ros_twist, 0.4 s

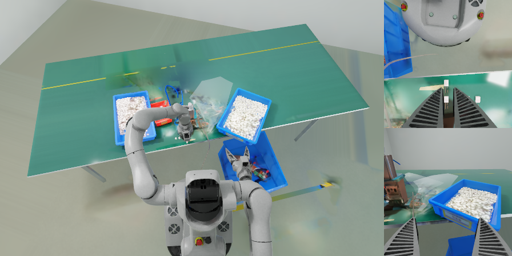R 332 -256 172, 92 1 -38, 2 -100 2, 119. L 486 64 49, 2 0 -100, -11 99 -1, 19. Camera -187 48 1417, 48 -2 -87, -5 -100 -1

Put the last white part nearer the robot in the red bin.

right_twist: {linear: {x: 0.000, y: 0.000, z: 0.000}, angular: {x: 0.00, y: 0.00, z: 0.00}}
right_gripper: {position: 0.119}
left_twist: {linear: {x: -0.003, y: -0.010, z: -0.030}, angular: {x: 0.00, y: 0.00, z: 0.01}}
left_gripper: {position: 0.020}
